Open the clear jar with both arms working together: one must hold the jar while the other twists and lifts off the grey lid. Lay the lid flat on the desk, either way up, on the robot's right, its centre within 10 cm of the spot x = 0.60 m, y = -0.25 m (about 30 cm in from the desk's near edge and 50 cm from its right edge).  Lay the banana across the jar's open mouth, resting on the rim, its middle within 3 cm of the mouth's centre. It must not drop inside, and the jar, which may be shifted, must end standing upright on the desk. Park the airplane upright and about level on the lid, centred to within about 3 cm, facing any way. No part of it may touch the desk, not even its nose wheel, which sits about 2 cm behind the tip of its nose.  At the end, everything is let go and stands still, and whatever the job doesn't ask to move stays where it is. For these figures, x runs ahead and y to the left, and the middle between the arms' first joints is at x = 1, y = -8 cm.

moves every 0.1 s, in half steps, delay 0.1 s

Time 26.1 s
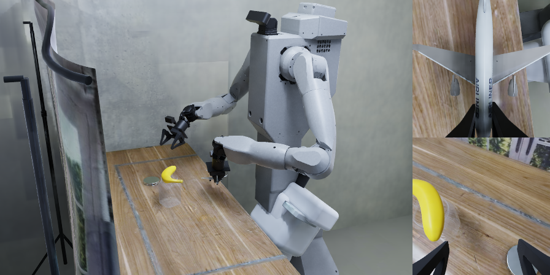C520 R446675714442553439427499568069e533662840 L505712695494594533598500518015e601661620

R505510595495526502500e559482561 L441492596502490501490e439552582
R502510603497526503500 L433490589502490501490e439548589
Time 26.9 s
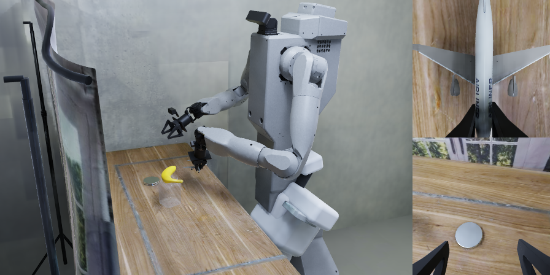C520 R442674750422546458452500588069e552655858 L481711718488594531595501531015e580673645

R501512562500516500500 L455498531
R500516583500520500500 L430494537502496501490
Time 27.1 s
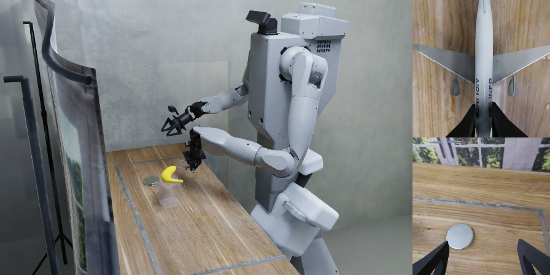C520 R442675757419546463458500591069e555654860 L477712722490594533594499533015e577674651

R499506563500514500500 L447490519
R499508580500518500500 L407490505499494502490e440496561
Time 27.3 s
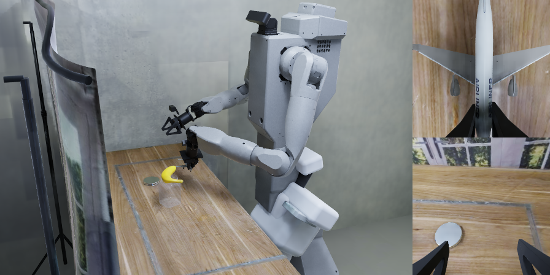C520 R440675764417545467463500593069e559652862 L471712724489594532594499534015e573674655

R494510594499520502500e551486518 L377484505499494502490e419488578
R499512580500518500500e549492511 L346490505499490502490e391472587
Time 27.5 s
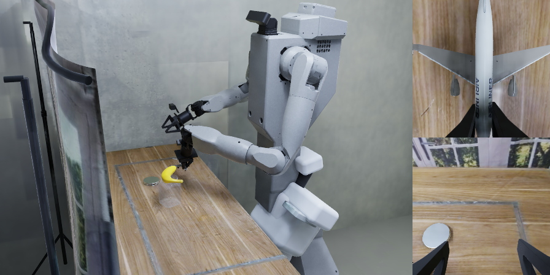C520 R439674773414543472469500595069e562650864 L463712722489594531593499536015e566673661

R505516557501514498500 L337482510501492503490e378454582
R508514520 L349480508501494503490
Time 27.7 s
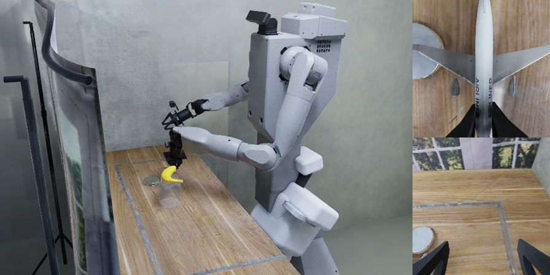C520 R439675779413544477474499597069e566650865 L447713722488594531592499539015e555669668

R504508506 L365488505501494503490
R501504503 L419516507
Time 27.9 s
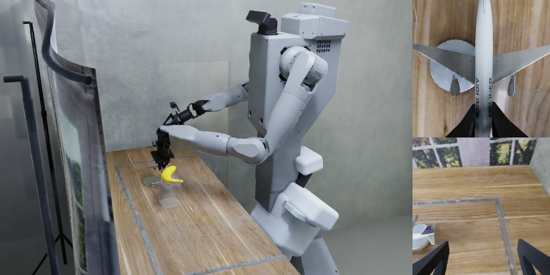C520 R440676779413544477475500597069e567649866 L433711722486594530591501541015e546664674

L461540507
L497550508
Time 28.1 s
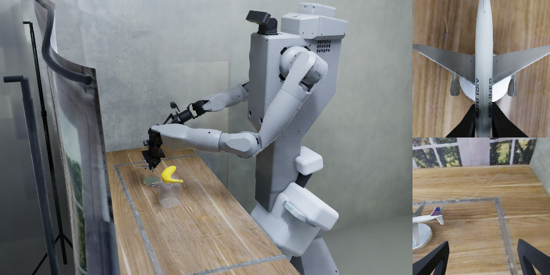C520 R440676779413544477475500597069e567649866 L427713722484594531591502541015e541662678

L506548502
L505524504
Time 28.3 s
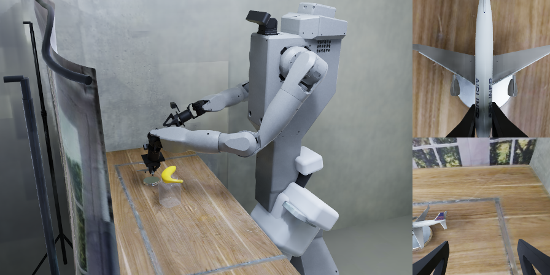C520 R440676779413544477475500597069e567650865 L429719722486594530591500541015e541662679

L501506504
L496496505
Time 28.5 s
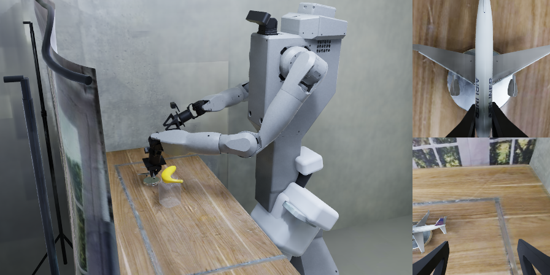C520 R440676779413544477475500597069e567650865 L429721722486594530591500541015e542662680

L496494505
L497494503
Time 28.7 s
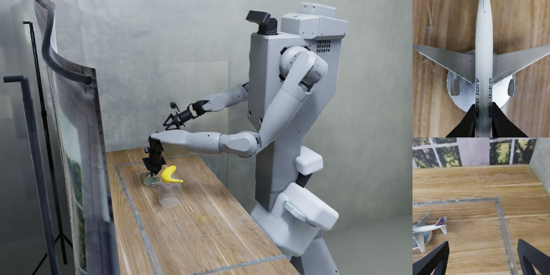C520 R440676779413544477475500597069e567650865 L429721722486594530591500541015e542662680

L497494503
L497496503
L497496501
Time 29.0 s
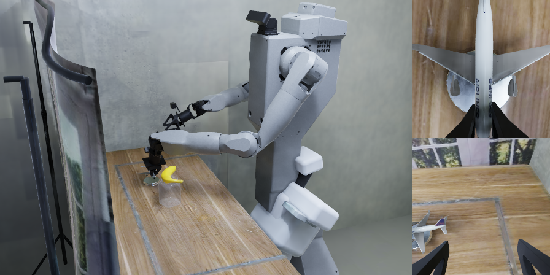C520 R440676779413544478475500597069e567650865 L429721722486594531591500541015e542662680

hold
hold
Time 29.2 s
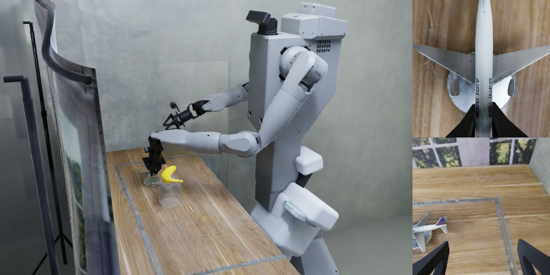C520 R440676779413544478475500597069e567650865 L429720723486594531591500541015e542662680

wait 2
L500506494
L501512490
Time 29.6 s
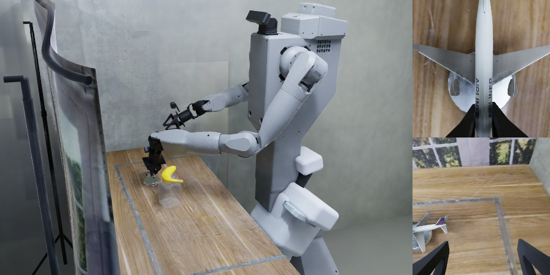C520 R440676779413544478475500597069e567650865 L429720723486594531591500541015e542662680

L503522486
L505530487
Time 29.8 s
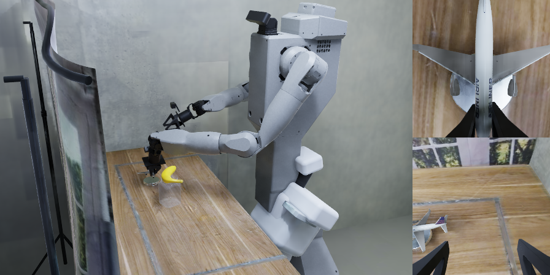C520 R440676779413544478475500597069e567650865 L428720722485594531591501541015e542662680

L505530491
L506524496
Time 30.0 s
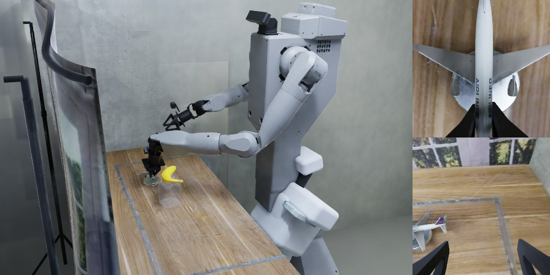C520 R440676779413544478475500597069e567650865 L428723721485594531591501541015e542662680

L506516500e499498491
L506510502e499498491
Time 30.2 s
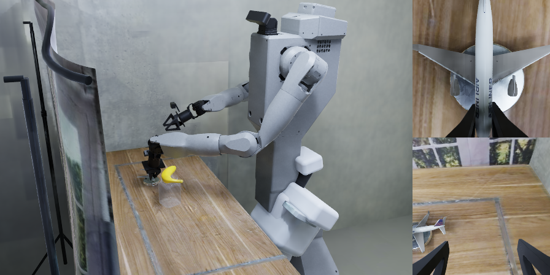C520 R440676779413544478475500597069e567650865 L428725721485594532591500542015e542662680

L505506498
L499504491
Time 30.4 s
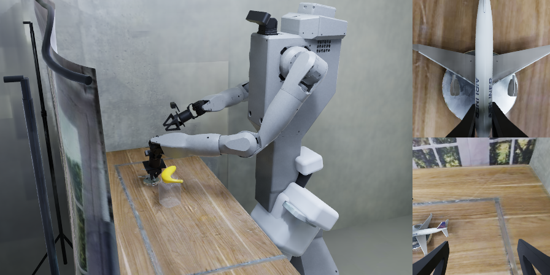C520 R440676779413544478475500597069e567650865 L429725722486594532591500540015e542662679

L499504491
L501504492
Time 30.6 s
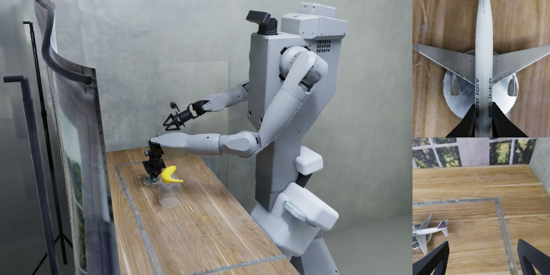C520 R440676779413544478475500597069e567650865 L429725722486594532591500540015e542662679

L502502494
L501504496
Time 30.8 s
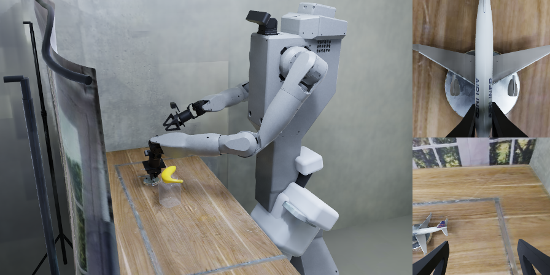C520 R440676779413544478475500597069e567650865 L429725721486594532591500541015e541662679

L503504499
hold
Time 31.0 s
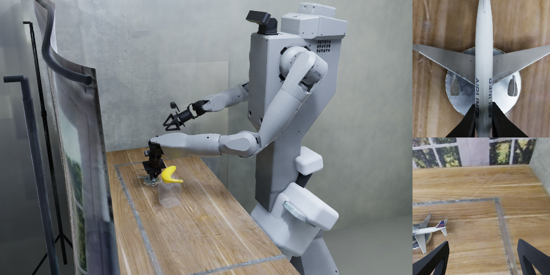C520 R440676779413544478475500597069e567650865 L429725721486594531591500541015e542662679

hold
L500500500500500500531
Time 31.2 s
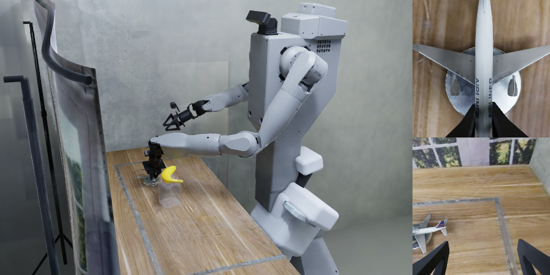C520 R440676779413544478475500597069e567650865 L429725721486594531591500541015e542662679

L500500500500500500531
L500500500500500500524
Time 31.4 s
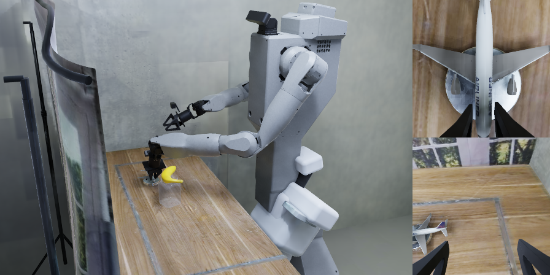C520 R440676779413544478475500597069e567650865 L429725721486594531591500541040e542662679

L500500500500500500506
hold
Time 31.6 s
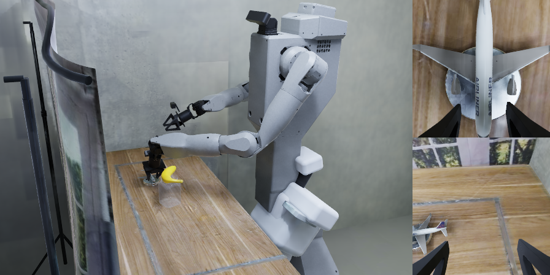C520 R440676779413544478475500597069e567650865 L429725721486594531591500541045e542662679

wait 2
L502486494
L505472491
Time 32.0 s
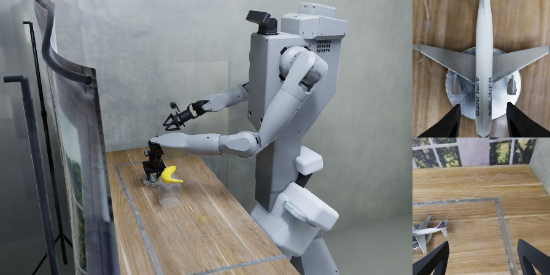C520 R440676779413544478475500597069e567650865 L429725721486594531591500541045e542662678

L507446481
L509430474
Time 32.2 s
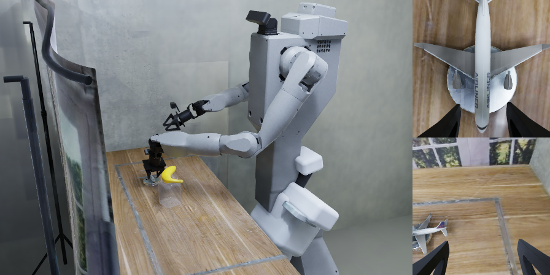C520 R440676779413544478475500597069e567650865 L430720720486594532591499541045e542662676

L521418476503496503500
L533412484507492505500
